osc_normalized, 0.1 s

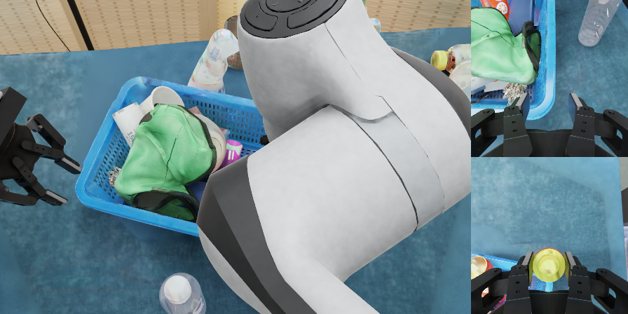R 403 -96 268, -4 -26 -97, -100 4 3, 34. L 478 285 164, -15 -56 -81, -97 24 1, 44. Camera 206 21 784, 46 0 -89, 1 -100 0

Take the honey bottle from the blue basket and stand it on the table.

[-0.047, -0.005, -0.054, -0.028, 0.005, -0.102, 0.99, 0.000, 0.000, 0.000, 0.000, 0.000, 0.000, -0.04]
